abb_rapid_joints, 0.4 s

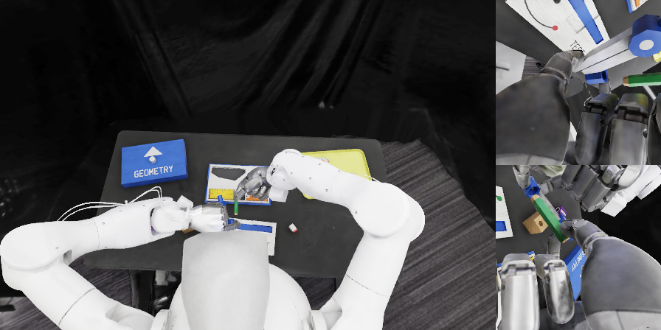R joints 120 -25 -50 90 15 22 -19, 398 7 226, -60 70 -38, -48 6 87, 10, tips -40 -87 194, -40 -103 194, -22 -77 99, -3 -78 93, 16 -85 82. L joints 114 -53 -48 118 -139 -31 9, 330 38 178, 31 -43 -85, 3 -89 46, 36, tips -50 71 198, -51 117 198, -28 75 100, -8 77 94, 9 86 86. Camera 78 -28 1154, 43 -1 -90, -1 -100 0
T_ROB_R: MoveAbsJ [120.0,-25.1,-49.6,89.9,14.9,21.6,-19.1], vmax, fine, tool0;
T_ROB_R: g_MoveTo 10.4;
T_ROB_R: Set_thumb [-40.0,-87.2,193.7];
T_ROB_R: Set_index [-39.9,-103.3,194.0];
T_ROB_R: Set_middle [-22.3,-77.1,98.7];
T_ROB_R: Set_ring [-2.7,-78.1,93.0];
T_ROB_R: Set_little [15.9,-85.0,82.5];
T_ROB_L: MoveAbsJ [113.9,-52.8,-48.1,117.6,-138.9,-30.9,9.2], vmax, fine, tool0;
T_ROB_L: g_MoveTo 36.2;
T_ROB_L: Set_thumb [-49.7,70.7,198.1];
T_ROB_L: Set_index [-51.3,116.8,197.8];
T_ROB_L: Set_middle [-27.6,74.9,99.9];
T_ROB_L: Set_ring [-7.9,76.9,94.0];
T_ROB_L: Set_little [9.4,85.9,86.2];

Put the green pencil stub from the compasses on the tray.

T_ROB_R: MoveAbsJ [120.9,-24.9,-50.7,90.1,15.2,22.0,-18.5], vmax, fine, tool0;
T_ROB_R: g_MoveTo 2.2;
T_ROB_R: Set_thumb [-40.1,-87.1,193.8];
T_ROB_R: Set_middle [-22.3,-77.2,98.6];
T_ROB_L: MoveAbsJ [114.0,-52.9,-48.4,117.5,-139.1,-31.3,9.1], vmax, fine, tool0;
T_ROB_L: g_MoveTo 29.9;
T_ROB_L: Set_thumb [-50.0,70.0,198.3];
T_ROB_L: Set_ring [-7.8,76.8,94.2];
T_ROB_L: Set_little [9.4,86.0,86.1];
